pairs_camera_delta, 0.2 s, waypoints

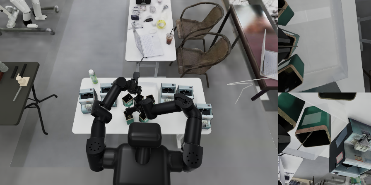R -35 53 1397, -35 -29 89, -31 -86 -41, 0. L -4 -2 1416, 23 23 95, 96 13 -26, 10. Camera 1426, -1 -48 -88

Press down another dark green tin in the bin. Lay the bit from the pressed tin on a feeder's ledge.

R: position x=-2 y=+6 z=+10 rotation rx=-0.4 ry=+0.1 rz=+0.5 | L: position x=+2 y=+1 z=-1 rotation rx=-0.2 ry=+0.3 rz=-0.1 grip=+1
